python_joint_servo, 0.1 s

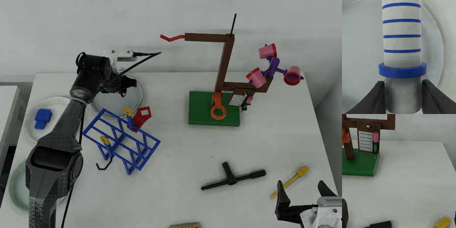R joints -4 14 -14 10 24 -10, 190 -296 213, 94 -2 -34, -1 -100 3, 87. L joints -13 133 -126 -4 65 -8, 542 170 109, 34 -9 -93, -8 -99 7, 27. Camera -12 5 912, 50 0 -87, 0 -100 0
right.servo_j([-0.070, 0.245, -0.244, 0.167, 0.415, -0.182])
right.gripper.move(0.087)
left.servo_j([-0.228, 2.327, -2.192, -0.065, 1.128, -0.147])
left.gripper.move(0.027)

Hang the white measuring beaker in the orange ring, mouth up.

right.gripper.move(0.088)
left.servo_j([-0.290, 2.305, -2.213, 0.033, 1.133, -0.022])
left.gripper.move(0.016)
